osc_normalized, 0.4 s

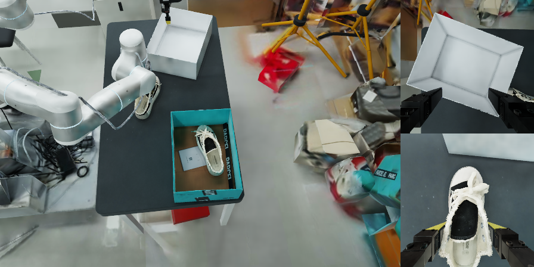R 717 23 85, 0 0 -100, 97 -26 0, 67. L 854 365 258, 2 -2 -100, 3 -100 2, 84. Camera 937 -920 1392, 3 46 -89, 100 -7 0

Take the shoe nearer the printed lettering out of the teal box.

[0.001, 0.003, -0.007, 0.011, -0.001, -0.003, -1.00, 0.000, 0.000, 0.000, 0.000, 0.000, 0.000, -1.00]
